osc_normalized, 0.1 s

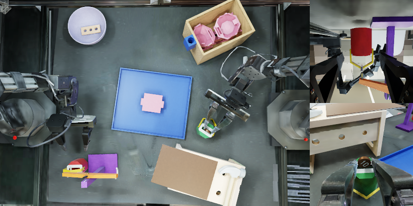R -30 -162 77, -83 53 -14, 54 84 -1, 22. L -99 278 76, -95 -1 -30, 1 -100 0, 60. Camera 0 -8 853, 7 3 -100, 1 -100 -3

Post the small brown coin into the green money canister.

[0.002, -0.001, -0.006, 0.000, 0.000, 0.000, 0.40, 0.000, 0.000, 0.000, 0.000, 0.000, 0.000, -1.00]
